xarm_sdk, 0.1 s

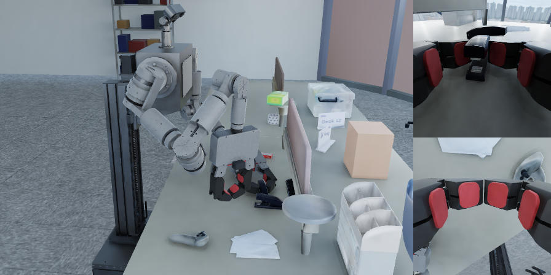R 395 -426 132, -8 9 -99, -79 -61 1, 1. L 522 -126 27, 38 -90 -22, -93 -38 -4, 3. Base. Head -7 49. Camera 490 -1763 868, -13 93 -34, 99 13 0
right.set_servo_cartesian([394.7, -425.8, 131.5, 179.4, 6.7, -52.5])
right.set_gripper_position(8)
left.set_servo_cartesian([522.5, -125.7, 26.9, -168.9, -76.8, -78.7])
left.set_gripper_position(24)
base.move(0.0, 0.0, 0.0)
head.move(-6.9, 49.3)

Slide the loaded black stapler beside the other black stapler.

right.set_servo_cartesian([394.5, -425.9, 131.4, 179.4, 6.7, -52.5])
right.set_gripper_position(0)
left.set_servo_cartesian([526.5, -125.7, 27.5, -168.1, -76.8, -79.4])
left.set_gripper_position(0)
head.move(-6.9, 49.2)
